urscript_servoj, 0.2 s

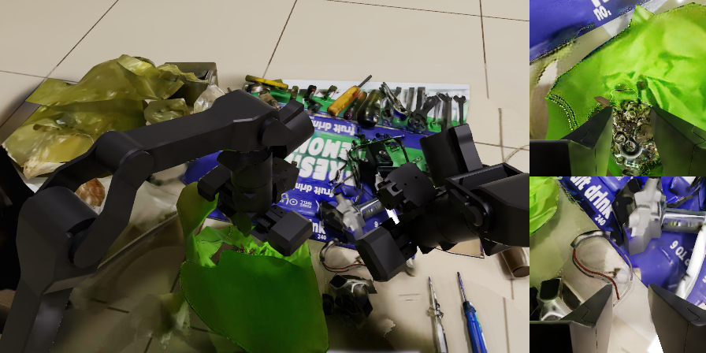R joints 20 75 45 -27 -10 -14, 294 -176 103, 44 34 -83, 60 -80 -1, 23. L joints -41 128 108 -70 0 0, 325 28 58, -1 1 -100, -66 -75 0, 24. Camera -140 -9 699, 68 2 -73, 1 -100 -2
servoj([0.3421, 1.3147, 0.7819, -0.4696, -0.1715, -0.2522]) # right
rq_move(187) # right
servoj([-0.7187, 2.2409, 1.8828, -1.2236, -0.0065, -0.0042]) # left
rq_move(183) # left

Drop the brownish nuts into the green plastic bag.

rq_move(184) # right
rq_move(178) # left
